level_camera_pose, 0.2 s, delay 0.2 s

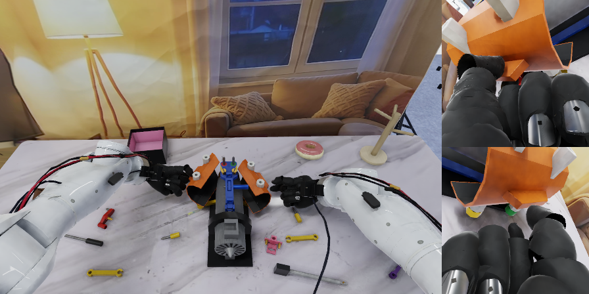R 148 626 471, -93 -3 37, 3 -100 1, 20, tips -53 -115 189, -42 -143 198, -50 -116 104, -25 -109 113, -14 -106 108. L -94 606 496, 97 0 25, 0 100 -1, 8, tips -13 127 204, -5 132 198, -23 116 122, -2 109 119, 11 106 111. Camera 703, -1 70 71, 100 2 0
R537656368407497537503400501020t500500500i500500500m500500500r500500500l500500500 L477652374597500525500600499008t500500500i500500500m500500500r500500500l500500500

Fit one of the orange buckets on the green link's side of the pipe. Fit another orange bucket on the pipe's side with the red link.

R537656368407496537504400500023t501499500i500501499 L476652374597500525500600499000
